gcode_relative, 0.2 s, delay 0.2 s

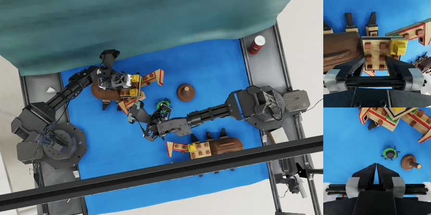R 18 39 155, 33 5 -94, 73 -65 22, 0. L 199 146 115, -10 -43 -90, -22 -87 44, 45. Camera -193 47 1399, 20 -3 -98, -18 -98 0

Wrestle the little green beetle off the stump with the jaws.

T1 G91 G1 X-6.2 Y-47.5 Z27.3 A2.5 B3.7 C0.1 S0.0
T2 G91 G1 X-1.3 Y0.5 Z0.9 A-0.5 B-0.1 C-0.1 S0.0
